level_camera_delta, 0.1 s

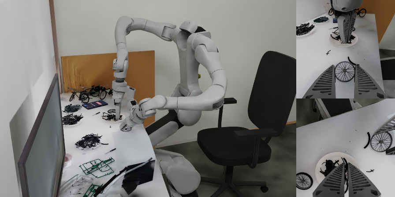R -189 780 1795, -9 100 1, -11 0 -99, 7. L -128 790 1677, -37 64 67, 87 0 49, 60. Camera 809, 0 34 94, 100 0 0

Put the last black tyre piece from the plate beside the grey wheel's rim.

R500496500500500500494 L500500500500500500497
